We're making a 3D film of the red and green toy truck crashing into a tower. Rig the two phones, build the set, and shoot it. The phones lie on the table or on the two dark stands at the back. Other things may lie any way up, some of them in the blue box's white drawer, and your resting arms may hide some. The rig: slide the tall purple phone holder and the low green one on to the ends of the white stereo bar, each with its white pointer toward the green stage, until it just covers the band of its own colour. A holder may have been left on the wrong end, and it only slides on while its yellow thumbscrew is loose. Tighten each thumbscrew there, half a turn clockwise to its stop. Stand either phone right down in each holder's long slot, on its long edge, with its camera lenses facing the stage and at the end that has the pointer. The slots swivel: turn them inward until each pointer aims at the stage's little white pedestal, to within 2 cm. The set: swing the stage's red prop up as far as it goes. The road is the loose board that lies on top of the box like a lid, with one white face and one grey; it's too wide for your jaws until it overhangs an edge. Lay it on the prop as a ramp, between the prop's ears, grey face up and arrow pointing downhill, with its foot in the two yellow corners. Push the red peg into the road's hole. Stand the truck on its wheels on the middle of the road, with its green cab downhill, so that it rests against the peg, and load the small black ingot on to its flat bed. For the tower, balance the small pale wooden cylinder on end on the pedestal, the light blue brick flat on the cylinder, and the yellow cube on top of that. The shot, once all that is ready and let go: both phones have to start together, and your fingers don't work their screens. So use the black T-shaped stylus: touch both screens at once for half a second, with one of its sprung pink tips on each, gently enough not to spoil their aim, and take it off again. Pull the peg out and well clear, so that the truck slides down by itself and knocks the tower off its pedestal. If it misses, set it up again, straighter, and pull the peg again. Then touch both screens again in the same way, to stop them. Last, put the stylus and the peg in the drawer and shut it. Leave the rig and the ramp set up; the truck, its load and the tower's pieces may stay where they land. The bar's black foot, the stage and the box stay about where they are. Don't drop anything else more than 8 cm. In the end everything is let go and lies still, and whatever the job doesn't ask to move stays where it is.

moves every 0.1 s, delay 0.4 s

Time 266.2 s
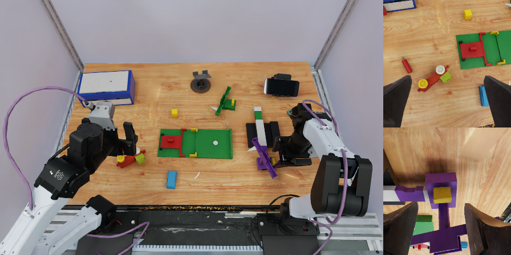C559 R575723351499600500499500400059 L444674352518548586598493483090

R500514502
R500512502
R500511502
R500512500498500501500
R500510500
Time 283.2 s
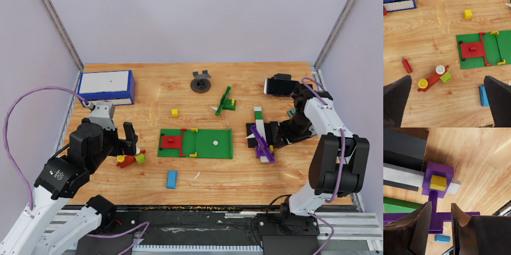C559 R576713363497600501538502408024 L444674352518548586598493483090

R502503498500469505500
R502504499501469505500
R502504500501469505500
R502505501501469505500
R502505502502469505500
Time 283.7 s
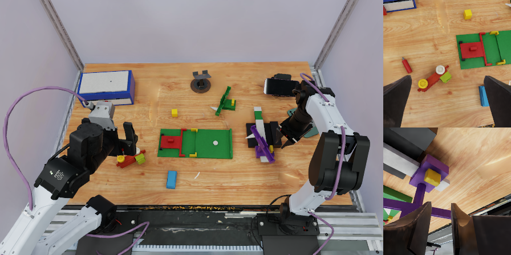C559 R577712361495600501568504427024 L444674352518548586598493483090

R501507504502469505500
R500508505503469505500
R497510508504469505500
R494512510505469505500
R489515512506470505500
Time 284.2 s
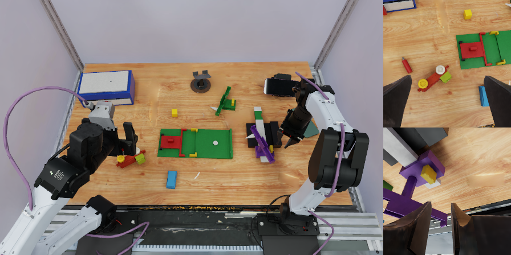C559 R578712361492600500588507454024 L444674352518548586598493483090

R486519515507472505500
R485523513505476504500
R486525509503481504500
R488526505501486504500
R491525501500490504500
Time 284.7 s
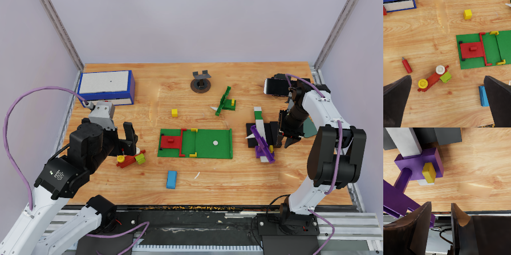C559 R576714362489599501598511482024 L444674352518548586598493483090

R493523500500493504500
R494522499499494503500
R494520500499496503500
R495520499498496503500
R495520497498497503500
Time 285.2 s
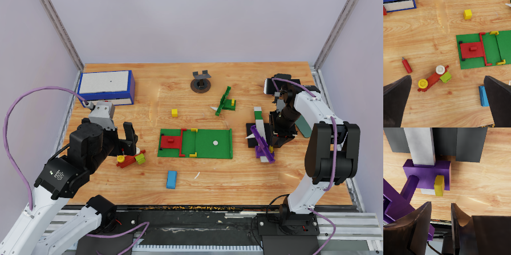C559 R573719363488599501599512498024 L444674352518548586598493483090

R496519496498497503500
R496517496498497503500
R496514498498497503500
R496513499499498503500
R496513499499498503500
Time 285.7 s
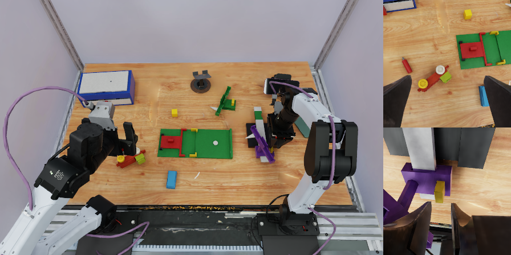C559 R573722363488599500599512500024 L444674352518548586598493483090

R496512499499498503500
R497511498499498503500
R497507499
R498503500
hold
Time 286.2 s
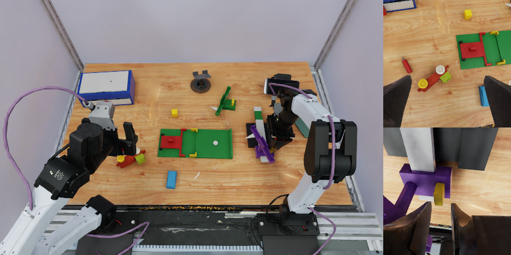C559 R572724362487599499599513500024 L444674352518548586598493483090

hold
hold
R501499499499500500482
R501499499499500500482
R501499499499500500488
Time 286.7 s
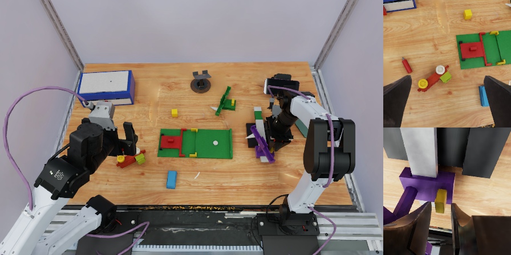C559 R572725363485599499599515502024 L444674352518548586598493483090

R500499499499501500494
R500499499499501500494
R500499499499501500494
R500499499496521500490
R500499500493541500490
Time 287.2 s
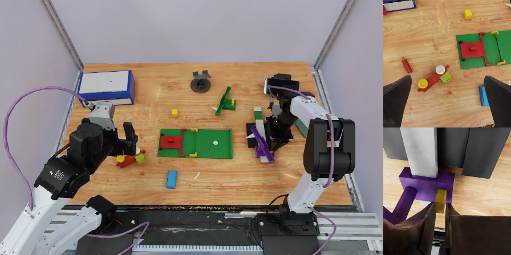C559 R572725363485599499599515501012 L444674352518548586598493483090

R500499500490559500490
R499500500489569501490
R498500500488574501490
R498499500488577501490
R497499499488577501490
R497498500488577500490
R497498501488577500490
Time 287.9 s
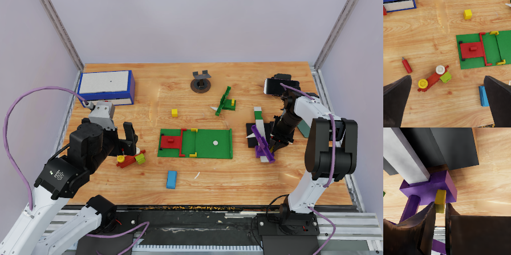C559 R572726363485599498579511440012 L444674352518548586598493483090

R498498501488578500490
R498498502489578500490
R498498502489579501490
R498498502492558501490
R499498502495539501490
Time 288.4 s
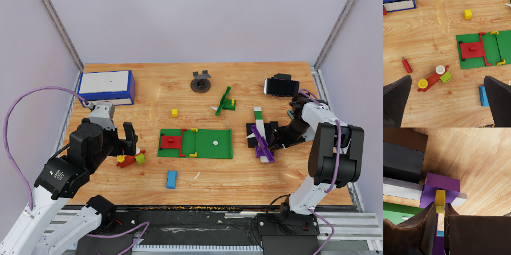C559 R573726363484599498503499400011 L444674352518548586598493483090

R499498503497521501490
R499498503499513501490
R499498502500508500490
R499498503501506500490
R499498502501504500490
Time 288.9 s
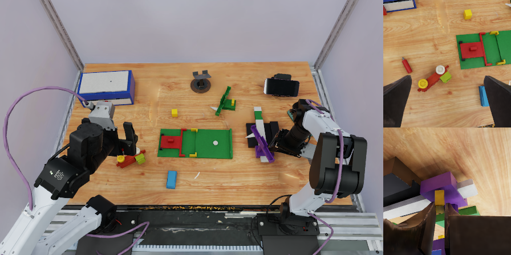C559 R573726363484599498453491412011 L444674352518548586598493483090

R499499502
R499499502
R499499502
R499499502
R499499502
